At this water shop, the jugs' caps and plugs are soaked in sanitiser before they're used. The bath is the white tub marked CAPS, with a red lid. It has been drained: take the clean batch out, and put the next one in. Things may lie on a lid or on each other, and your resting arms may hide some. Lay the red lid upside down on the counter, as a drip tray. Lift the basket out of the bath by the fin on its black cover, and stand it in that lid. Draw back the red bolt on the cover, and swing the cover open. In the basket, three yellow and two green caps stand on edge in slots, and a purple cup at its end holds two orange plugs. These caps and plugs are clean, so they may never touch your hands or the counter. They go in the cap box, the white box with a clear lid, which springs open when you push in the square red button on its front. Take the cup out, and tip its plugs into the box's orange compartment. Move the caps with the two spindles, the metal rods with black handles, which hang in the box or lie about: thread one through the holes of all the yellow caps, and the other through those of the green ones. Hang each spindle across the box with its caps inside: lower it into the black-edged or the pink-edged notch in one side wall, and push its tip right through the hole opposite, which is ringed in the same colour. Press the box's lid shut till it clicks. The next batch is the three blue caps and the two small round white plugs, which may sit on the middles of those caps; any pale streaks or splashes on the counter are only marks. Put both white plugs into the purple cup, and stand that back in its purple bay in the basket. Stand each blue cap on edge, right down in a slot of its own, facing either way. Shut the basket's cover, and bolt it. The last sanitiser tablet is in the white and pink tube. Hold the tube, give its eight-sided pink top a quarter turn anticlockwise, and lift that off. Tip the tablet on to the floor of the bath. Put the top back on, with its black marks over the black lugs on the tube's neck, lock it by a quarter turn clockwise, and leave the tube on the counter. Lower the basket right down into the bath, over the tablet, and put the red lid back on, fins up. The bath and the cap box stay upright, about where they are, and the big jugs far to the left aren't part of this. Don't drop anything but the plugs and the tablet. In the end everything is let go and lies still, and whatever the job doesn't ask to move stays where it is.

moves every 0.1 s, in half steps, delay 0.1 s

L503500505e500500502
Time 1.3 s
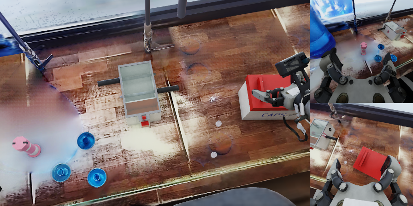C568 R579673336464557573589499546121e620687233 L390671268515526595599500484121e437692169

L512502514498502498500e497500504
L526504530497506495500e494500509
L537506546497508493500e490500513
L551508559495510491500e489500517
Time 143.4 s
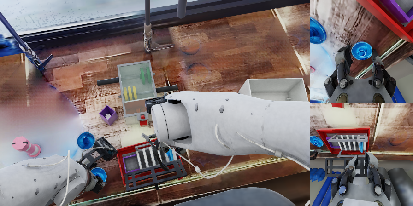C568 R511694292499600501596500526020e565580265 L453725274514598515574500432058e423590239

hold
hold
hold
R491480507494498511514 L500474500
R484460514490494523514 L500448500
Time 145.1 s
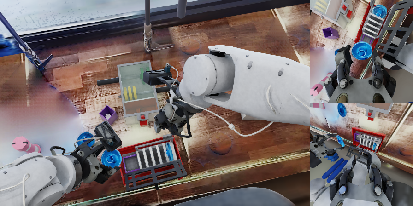C568 R503674299462591483584542535033e584581268 L474689285552576538559499419058e412581217

L550494528521512469490
L551500526519514469490
L551500526519514469490
L551500526517512468490
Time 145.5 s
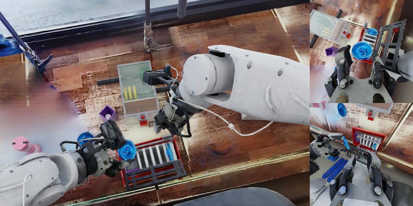C568 R503673299461591483584542535033e584582268 L485687291571556542550500414058e408591223

L551498526517512468490
L548496528515514468490
L550496528515514468490
L545490525513512472490
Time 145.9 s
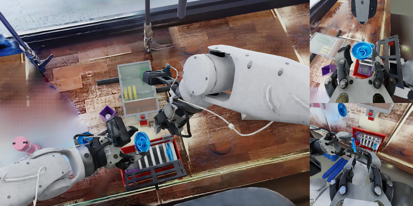C568 R503673299461591483584542535033e584582268 L494685296584536540543500410058e407600230

L538488518509510479490
L528490515506506485490
L519486507503502492490
L512484504
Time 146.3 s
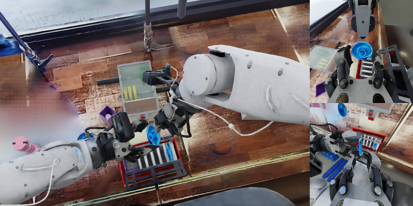C568 R503673299461591483584542535033e584582268 L500682298589524538539500408058e409606235

L510480504
L508484503
L506486501
L506488501
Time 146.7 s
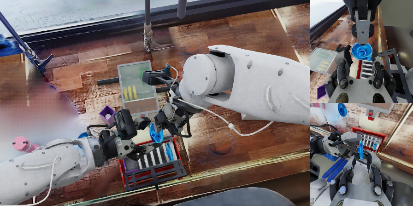C568 R503673299461591483584542535033e584582268 L502679299589524538539500408058e409605235

L506488501
L506488501
L504490501
L502494500
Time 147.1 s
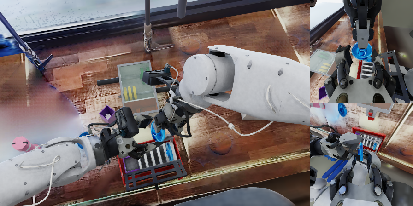C568 R503673299461591483584542535033e584582268 L502677300589524538539500408058e410604235

hold
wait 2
R498498500503498496500
R494496499505498493500
R494496499503498494466
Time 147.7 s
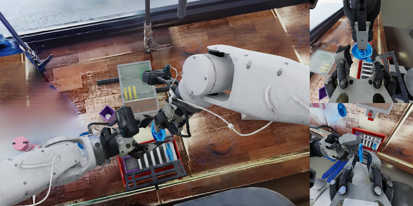C568 R502673299463592484584540536033e584581268 L503677300589524538539500408058e410603235

R498496500500498498466
R500498500500500500479
R496498497500498502492
R497498495500498502492
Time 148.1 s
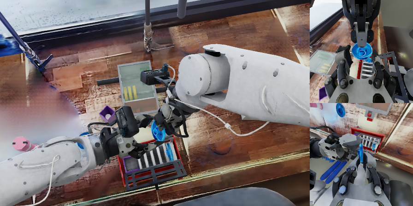C568 R503673300464592485585539536008e583581267 L503676300589524538539500408057e410603235

R497498495500500502492
R497498495 L500500500500502500522
R496498497 L500500500500502500522
R496498497 L500500502500500500519
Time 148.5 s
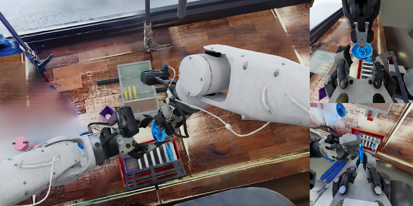C568 R502673299464592484584540536008e583581267 L503677299590524537538500408076e410603235

hold
hold
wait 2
L488498496
L479494493
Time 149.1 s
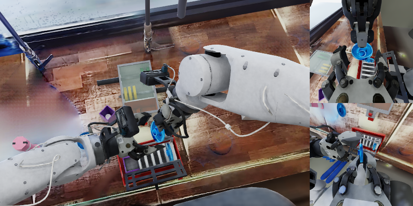C568 R502673299464592484584540536008e583581267 L502676299590524537538500408078e408603233

L458494485500498502500
L442496483497498506500
R498520488504504485492 L435510490492496515500
R494538473511510471492 L435520500491496521500
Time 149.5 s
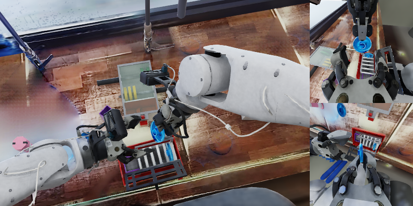C568 R502674299467593486587536535008e580580266 L493677297588530537539499408078e406600229

R492548460512510465492 L436528506488496526500
R492548460512510463492 L435536512485494532500
R493550465511510467492 L437538514485494532500
R493550467511508469492 L437538512485494532500
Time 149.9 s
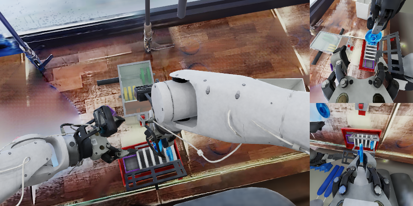C568 R501683292489599497595512528008e567579264 L481684298579551535542498409078e407595226

R496558475506504477492 L435540512484494534500
R495564483504502486492 L437540512484494534500
R499540494501502494492 L437540512483494532500
R505516497 L438540510483496532500
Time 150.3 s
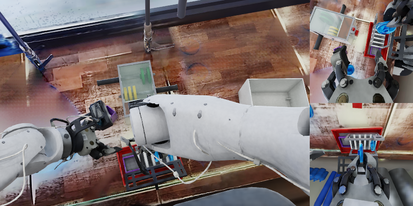C568 R500693288499600500597501526008e558581263 L468692300563571531546497411078e413590228

R504502501 L437540512484496534500
L437540512484494534500
L438540510483494534500
L436540508483496534500
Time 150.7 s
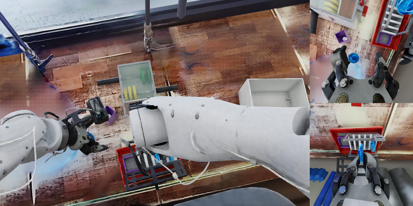C568 R500693288500600500597500526008e557582264 L454701302541589522550498414078e421588235

L438542510483496532500
L440542509485494530500
L463528504491496519500
L473528504494498513500
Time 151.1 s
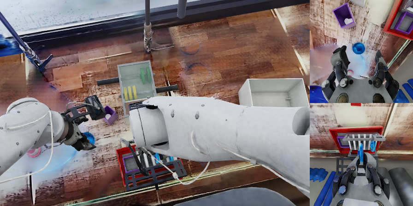C568 R500693288500600500597500526008e557582264 L446708303526595515553499415078e427589241

L473534504494498513500
L475536502492498511500
L484532499495498507500
L490528500
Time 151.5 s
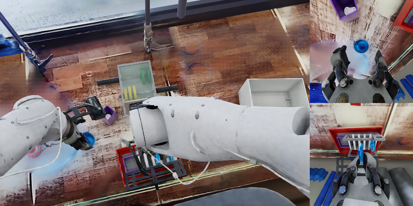C568 R500693288500600500597500526008e557582264 L442714304519598511554499416078e429592244

L494524499
L494518499
L496514499
L496512501
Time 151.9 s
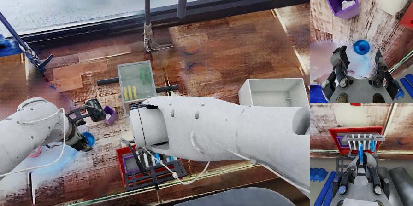C568 R500693288500600500597500526008e557582264 L442718304519598511554499416078e430595246

Re493498493 L496512501
Re493498493 L496514501
L496512499
L496506499
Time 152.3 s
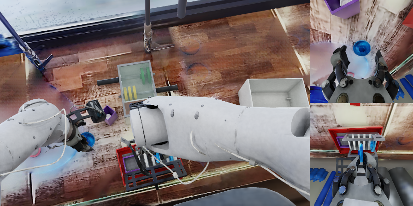C568 R500694288500600500597500526008e557581263 L442720304519598511554499416078e429596247

L496502501
hold
hold
hold
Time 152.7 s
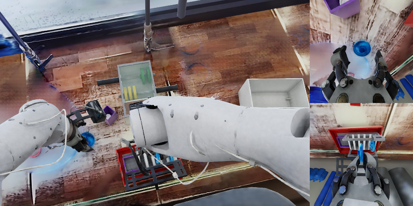C568 R500694288500600500597500526008e556582264 L441720304518598511554500416078e429598247

hold
R500516502 L498518498
R500532502500498500492 L498534498
R502544502 L499532496
R502544500 L500518498
R502542500 L500506502500500502460
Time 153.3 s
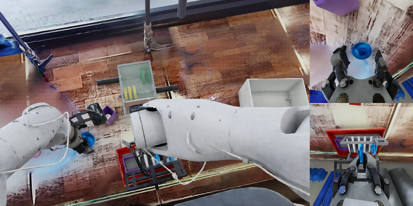C568 R500701289500600500596500527008e555585266 L441725304518598511554499416072e429600249

R500542500 L500502502500500502460
R500532500e501526522 L500500502500500500460
R500520498e505520519 L500500500500500500460
R498508500500498500514 L500500500500500500460
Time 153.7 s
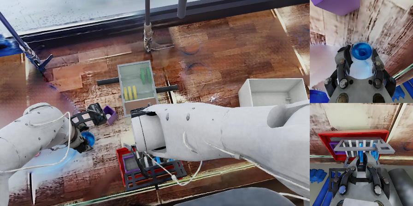C568 R500706289500600500596500527009e554588268 L441725304518598511554500416058e430600249

R498502502500498500513 L500500498500500500460
R498500500500500500510
hold
hold
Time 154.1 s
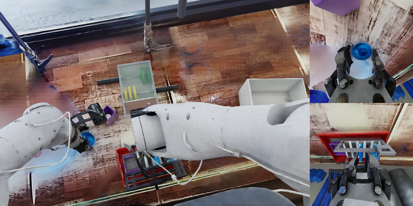C568 R500706289500600500596500527020e554589269 L441725304518598511554500416058e430600249

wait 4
R500484500
R500468500
R500472500
R500474502
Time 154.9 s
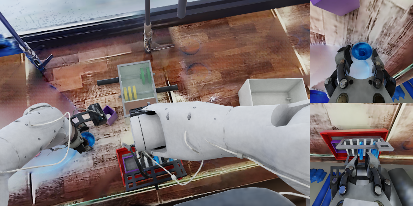C568 R500703289500600500596500527020e555587268 L441725304518598511554500416058e430600249

R502474500
R500472502
R500476500
R500480500
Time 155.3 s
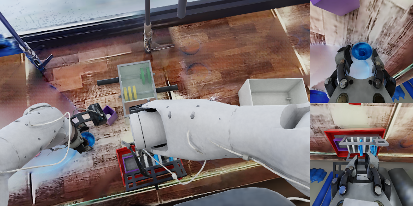C568 R500698289500600500596500527020e556585266 L441725304518598511554499416058e430600249

R502484500
R502484500
R502484500
R500486500
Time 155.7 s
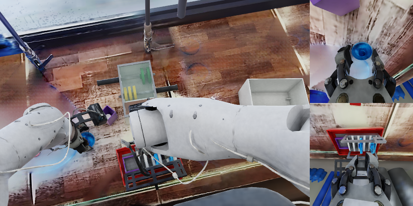C568 R500695289500600500596500527020e557583265 L441725304518598511554499416058e430600249

R500488500
R500492500
R500496502
hold
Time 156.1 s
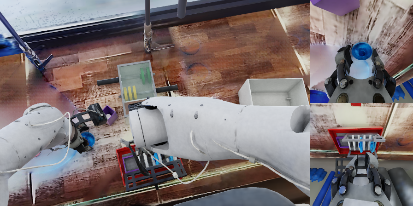C568 R500694289500600500596500527020e559582265 L441725304518598511554499416058e430599248

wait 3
R504478511496496512514 L500474502
R507458521492494523514 L500448502
R510452528492496525509 L512430504505500495490
R510458524492496523500 L522428499508502489490
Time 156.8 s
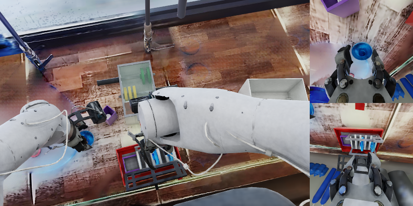C568 R500687292486599495594514531033e567581266 L442716304520597512554500416058e429594245

R509466518493496519500 L527434498508502487490
R507468517493496519500 L533436499510502485490
R507468517493496519500 L541436498511504482490
R507466519493496519500 L545434497511504480490
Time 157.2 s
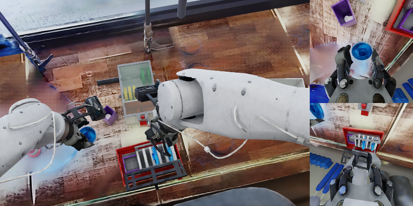C568 R501682295475596490590527534033e575580267 L448705303529594517552500415058e426587239

R506476515496498512500 L528456500508502487490
R505470519496498515500 L539454498511504483490
R506456523492494523500 L556440495514506474490
R507468521493498517500 L568440495517506466490
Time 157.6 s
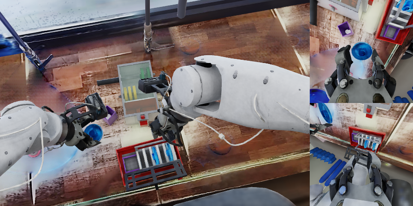C568 R502674299463591484584541536033e582581268 L458693302545586525549499413058e421584232

R504490511497502506500 L570454495519506467490
L541478494511502482490
L543490495509504479490
L559492495515506470490
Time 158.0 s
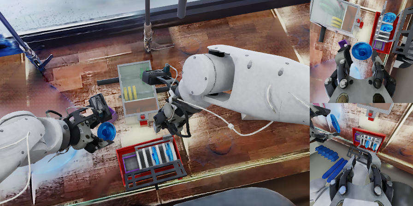C568 R503673299461591484584542535033e585582268 L469688302560573532546500411058e415587228

L571498489516506466490
L573498489516506466490
L573496489516506464490
L571496487514506464490
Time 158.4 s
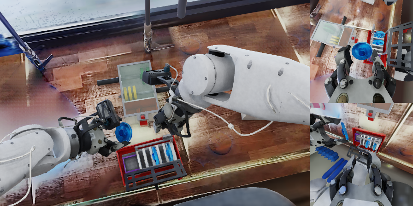C568 R503673299461591483584542535033e585582268 L483687300577552537543501410058e410595230

L569494487514506466490
L569492489514506466490
L544496493507504479490
L535494497504502485490
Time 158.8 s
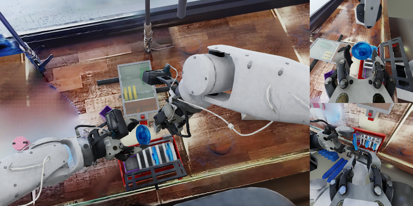C568 R503673299461591483584542535033e585582268 L494685298586534537540500408058e409603233

L536484502507502483490
L537486498506504485490
L524484502503502492490
L515480504
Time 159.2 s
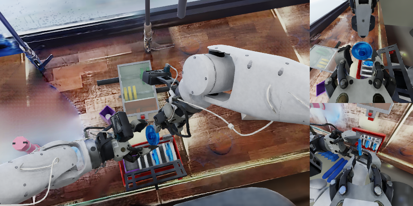C568 R503673299461591483584542535033e585582268 L500682299589524537539500408058e409606235

L512478504
L512482502
L510486502
L508488501
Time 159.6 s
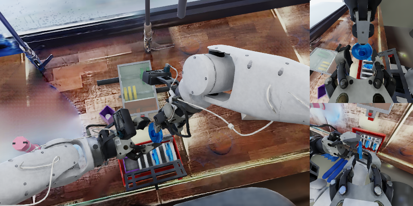C568 R503673299461591483584542535033e585582268 L501679299589524538539500408058e409605235

L508488501
L508488501
L508488501
L506492501
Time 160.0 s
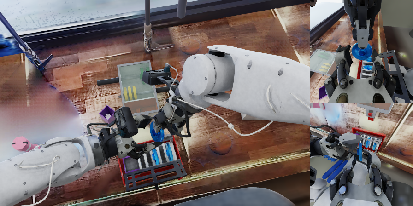C568 R503673299461591483584542535033e585582268 L502677300589524538539500408058e409603235

L504496499
hold
hold
hold
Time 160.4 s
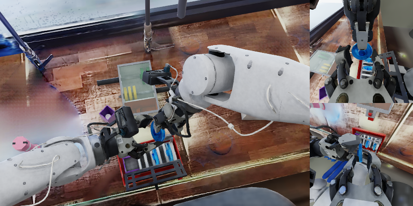C568 R503673299462591483584542534033e585582268 L502676299590524537539500408058e410603235

hold
R498496500
R494494497
R494494499502502500466
R494494499502500500466
R496496501502500500479
R496498501502500500492
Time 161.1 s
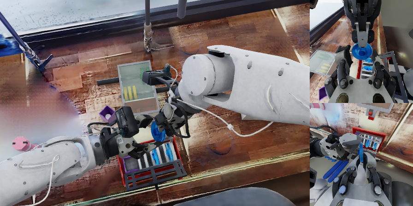C568 R503673299462591483584542534009e585582268 L503676299590524537538500408058e410603235

R496498501502500500492
R496498501502500500492
R496498501 L500500502500500500522
R496498501 L500500502500500500522
R498498502 L500500500500500498518
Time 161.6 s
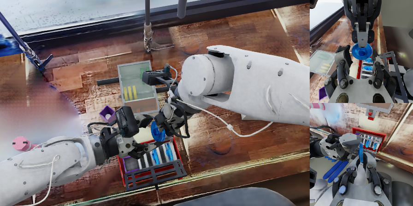C568 R502673299462591484584541534009e585582268 L503676299590524537538500408074e410603235

R500498500
hold
hold
hold
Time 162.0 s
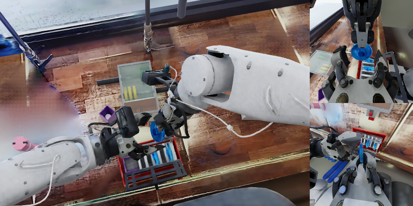C568 R502673299462591484584541534008e584581268 L503676299590524537538500408077e409603234

L488498498
L477494492
L456490483
L441486474
R486514488504502488492 L431484475500498502500
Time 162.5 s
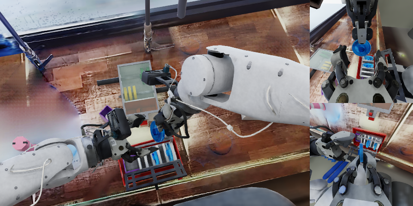C568 R502673299462591484584541534008e582581267 L495674296590523537538500407077e406602229

R474530474508506477492 L431484477499498504500
R464538462509504471492 L431492489493494509460
R466538460509504471492 L431498499487492516460
R463538464511504471492 L432504509484490524460
